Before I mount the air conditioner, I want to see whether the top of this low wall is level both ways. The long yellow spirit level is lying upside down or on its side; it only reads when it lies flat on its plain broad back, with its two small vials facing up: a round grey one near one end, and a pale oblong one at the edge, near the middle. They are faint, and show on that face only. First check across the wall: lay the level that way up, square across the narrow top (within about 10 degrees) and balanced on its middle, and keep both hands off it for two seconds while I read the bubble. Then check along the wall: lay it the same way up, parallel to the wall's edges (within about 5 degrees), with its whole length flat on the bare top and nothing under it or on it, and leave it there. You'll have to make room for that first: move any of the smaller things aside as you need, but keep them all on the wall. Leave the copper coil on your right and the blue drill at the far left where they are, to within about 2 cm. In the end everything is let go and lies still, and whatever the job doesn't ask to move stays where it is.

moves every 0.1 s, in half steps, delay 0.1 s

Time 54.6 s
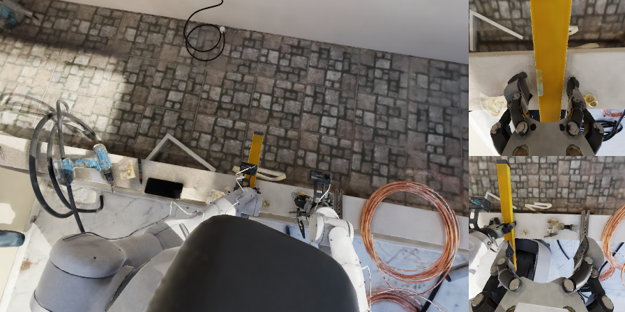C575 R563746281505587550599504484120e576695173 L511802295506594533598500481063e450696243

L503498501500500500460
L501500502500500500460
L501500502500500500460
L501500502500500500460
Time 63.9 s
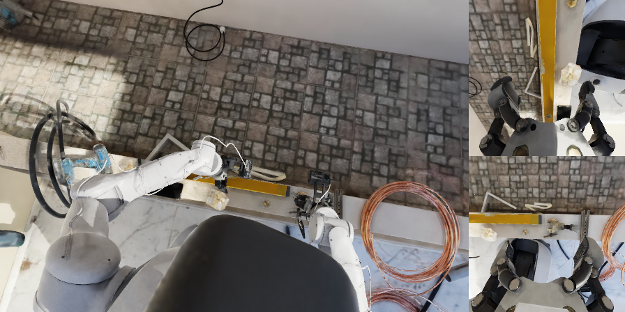C575 R563746281505587550599504484120e576695173 L491771303534594494483499402117e405683272

hold
hold
hold
hold
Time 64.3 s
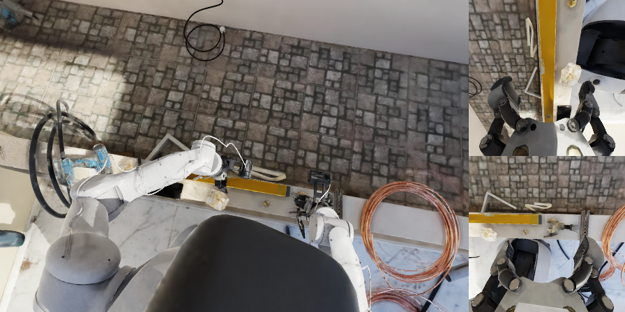C575 R563746281505587550599504484120e576695173 L491771303534594494483499402117e405683272

done
